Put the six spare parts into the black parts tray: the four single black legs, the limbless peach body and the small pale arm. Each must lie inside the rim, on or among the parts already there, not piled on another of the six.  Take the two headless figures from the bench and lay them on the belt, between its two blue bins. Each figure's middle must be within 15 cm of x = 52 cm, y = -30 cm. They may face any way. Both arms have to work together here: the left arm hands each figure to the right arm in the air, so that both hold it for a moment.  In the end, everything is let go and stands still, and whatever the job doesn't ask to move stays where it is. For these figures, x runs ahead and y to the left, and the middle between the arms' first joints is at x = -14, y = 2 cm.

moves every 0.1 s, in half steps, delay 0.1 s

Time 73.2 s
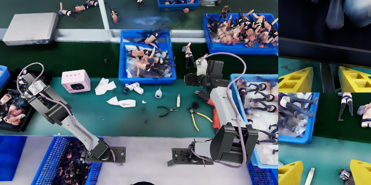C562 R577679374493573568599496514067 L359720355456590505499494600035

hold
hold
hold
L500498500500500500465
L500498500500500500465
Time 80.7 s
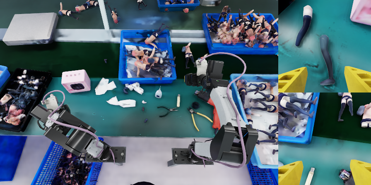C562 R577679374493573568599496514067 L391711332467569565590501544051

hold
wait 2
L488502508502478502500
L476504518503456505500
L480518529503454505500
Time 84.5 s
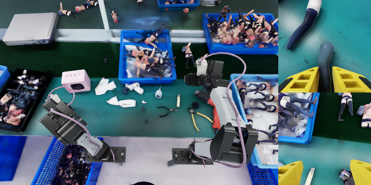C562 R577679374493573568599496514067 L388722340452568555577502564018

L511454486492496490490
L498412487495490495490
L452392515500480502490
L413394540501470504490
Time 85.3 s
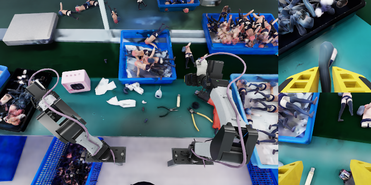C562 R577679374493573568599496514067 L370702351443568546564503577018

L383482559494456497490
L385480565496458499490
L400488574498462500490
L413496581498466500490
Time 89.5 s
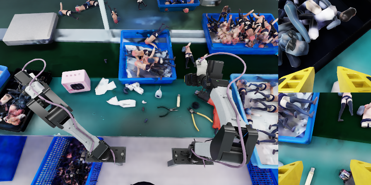C562 R577679374493573568599496514067 L358708360457579544576505565031

L573480441517576509500
L559486459518562510500
L539490489517544509500
L527492509515532507500
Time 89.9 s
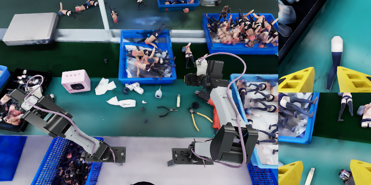C562 R577679374493573568599496514067 L367712344475579556592501540031

L514480521515522509500
L511478518513516507500
L511480514511512504500
L514484513510510502500
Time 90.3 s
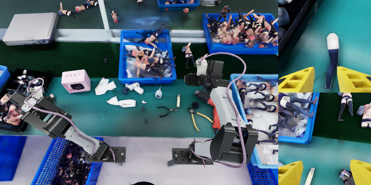C562 R577679374493573568599496514067 L368712345478577560594502533031

L512484511510510502500
L512484511510508502500
L511484508508506502500
L507482507506504503500
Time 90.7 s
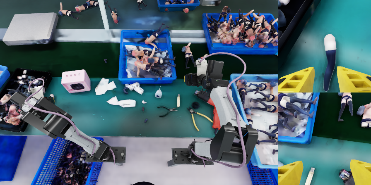C562 R577679374493573568599496514067 L369713345479576562595500531031

L501480504505502505500
L498482502
L498490502
hold
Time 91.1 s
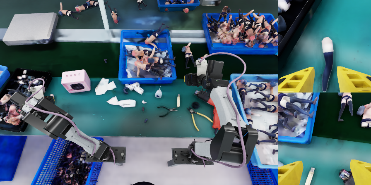C562 R577679374493573568599496514067 L369710346479574564596501530031

L500504498
L500504498
L500504498
L500504498
L500504498
L500504498
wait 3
L499510506500502500513
L500516512500504502513
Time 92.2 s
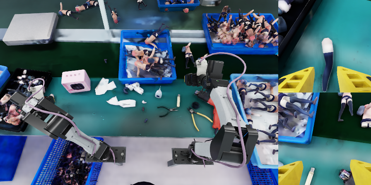C562 R577679374493573568599496514067 L369710346479574564596502530034

L501530516500504502506
L502546521
L502560521
L500564518497502495500
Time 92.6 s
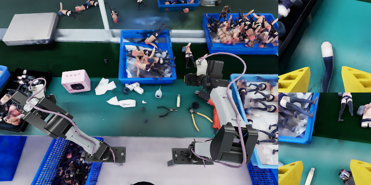C562 R577679374493573568599496514067 L369712348478572566596503528044

L499556514
L498546512
L498536508
L499534506497498495500
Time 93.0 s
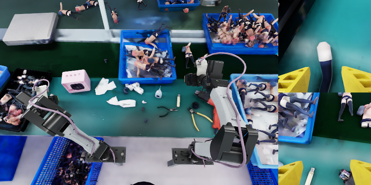C562 R577679374493573568599496514067 L369717350480573566596503526044

L500532502495498495500
L500530500495498495500
L500524502497498495500
L500520502
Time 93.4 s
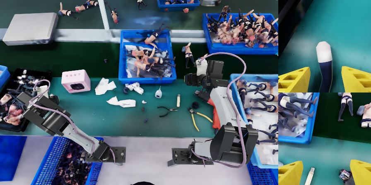C562 R577679374493573568599496514067 L369719350480573565596503526044

L500520502
L500520502
L500518502
L498508502
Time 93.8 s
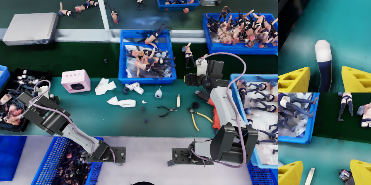C562 R577679374493573568599496514067 L370721350481574565596501527044

L495500503
L495498503
L496498501
hold
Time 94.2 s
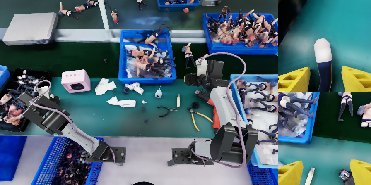C562 R577679374493573568599496514067 L370722351481574564596501527044

hold
hold
L498498500500500500460
L498498500500500500460
L500498500500500500479
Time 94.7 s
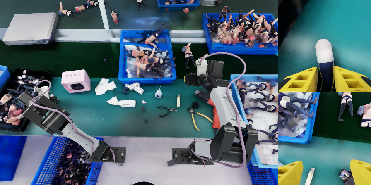C562 R577679374493573568599496514067 L369721351481574564596501527021

L502502498498500500481
L502502498498500500481
L502502498498500500481
L507504497498500498490
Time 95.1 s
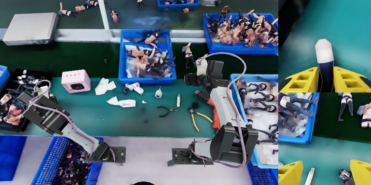C562 R577679374493573568599496514067 L369721351480574564596502527020

L509506496497500495490
L516496491496500491490
L523484488492500488490
L517442487492496488490
L509400485492490490490
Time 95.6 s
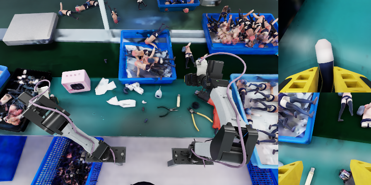C562 R577679374493573568599496514067 L370721350483576562596499528020

L467350491496468499490
L431318499498448508490
L396362502498424508490
L382424499496406501490
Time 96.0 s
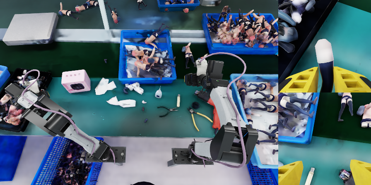C562 R577679374493573568599496514067 L362701352472576558591501542020

L383494493493400495490
L382544491492398488490
L387550496499408494490
L387526506505420505490
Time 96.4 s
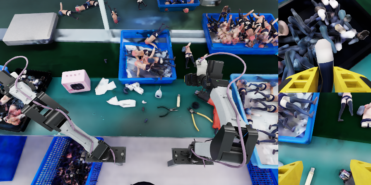C562 R577679374493573568599496514067 L343696357449576540564503577020

L418522502506442509490
L447534498504462509490
L482552488502476502490
L492560490500486502490
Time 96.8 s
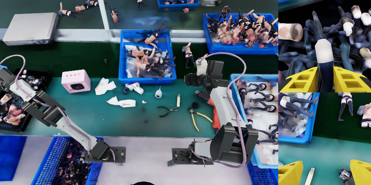C562 R577679374493573568599496514067 L331702359438574526542503591019

L498556491498492500490
L497544495
L494524497
L494512497
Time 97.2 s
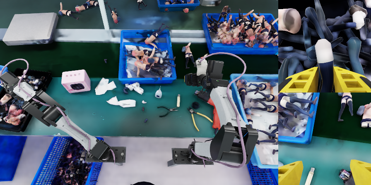C562 R577679374493573568599496514067 L331709358439576524539503592019

L494508497
L497510495
L497510495
L499510496
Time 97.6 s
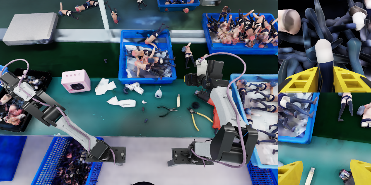C562 R577679374493573568599496514067 L331710359438575524539502592019

L499508496
L498504498
hold
hold
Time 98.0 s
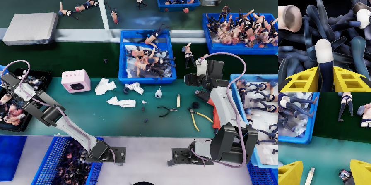C562 R577679374493573568599496514067 L331711358437575523538503593019

hold
hold
hold
L502502498498500498514
L502504498498500498513
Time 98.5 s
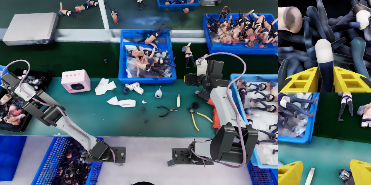C562 R577679374493573568599496514067 L331711358437574523537503593020

L509494494497500495511
L516484491497500495500
L527448485498500498500
L538408483502500502500
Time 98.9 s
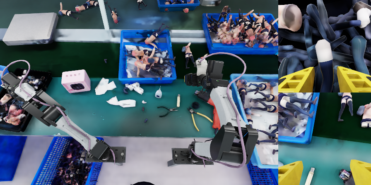C562 R577679374493573568599496514067 L331711358438575522537504593031

L569378461502500502500
L588352446503500505500
L599360434503500505500
L597380431
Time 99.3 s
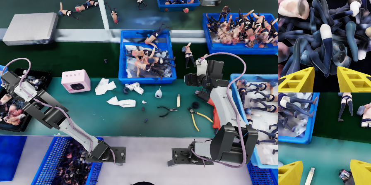C562 R577679374493573568599496514067 L342700352439576522538504592031

L583414441
L571438449
L550454465500498500500
L540464473
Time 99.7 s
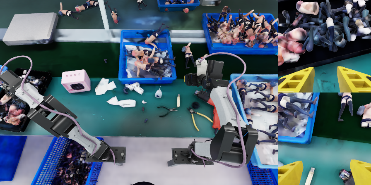C562 R577679374493573568599496514067 L354687344438575522538504593031

L526470483
L519474487
L512476490
L512476490
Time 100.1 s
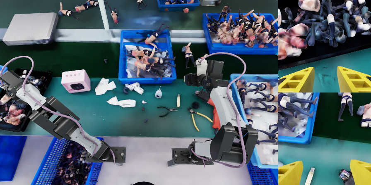C562 R577679374493573568599496514067 L356686342438575522537504593031

L512476490
L512476490
L510478492
L505484495
L503496496
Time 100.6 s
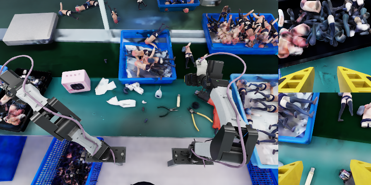C562 R577679374493573568599496514067 L358683341437575522537504593031

hold
hold
hold
hold
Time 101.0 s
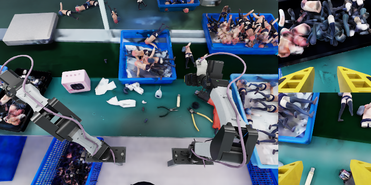C562 R577679374493573568599496514067 L358682341437575522537504593031

hold
hold
hold
hold
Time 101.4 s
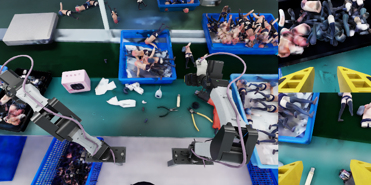C562 R577679374493573568599496514067 L358682341437575522537504593031

hold
hold
hold
hold
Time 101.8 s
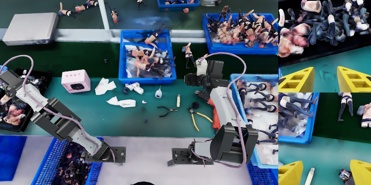C562 R577679374493573568599496514067 L358683341437575522537504593031

hold
hold
hold
hold
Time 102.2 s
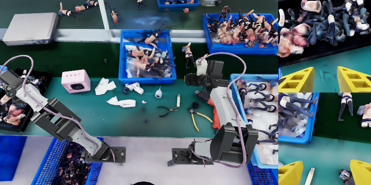C562 R577679374493573568599496514067 L358683341437575522537504593031

done
